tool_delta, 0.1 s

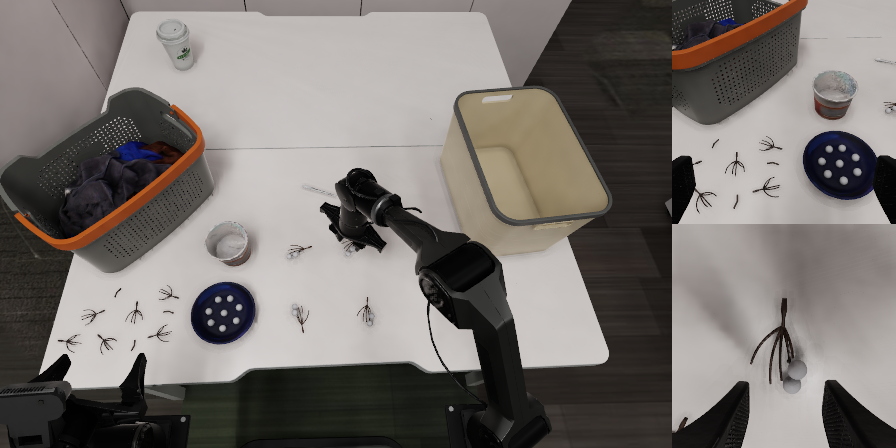R 62 819 402, 1 100 0, 79 -1 -61, 39. L -310 598 95, -3 47 88, 100 2 2, 100. Camera 866, 3 88 48, 100 -3 0

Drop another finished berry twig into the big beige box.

R498501523499499500501 L500500500
